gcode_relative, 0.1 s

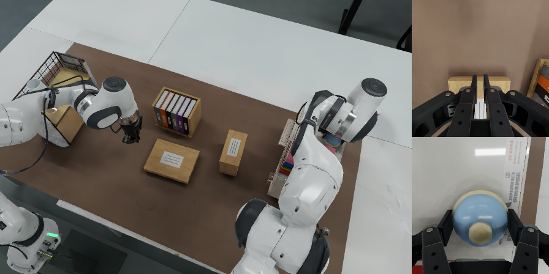R 695 -570 220, 13 -1 -99, -3 -100 0, 66. L 459 150 129, 0 0 -100, 100 6 0, 11. Camera 5 -341 1189, 46 19 -87, 38 -93 0

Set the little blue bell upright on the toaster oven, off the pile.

T1 G91 G1 X-0.4 Y-0.4 Z0.2 A0.0 B0.0 C0.0 S25.6
T2 G91 G1 X0.0 Y0.0 Z0.0 A0.0 B0.0 C0.0 S11.7
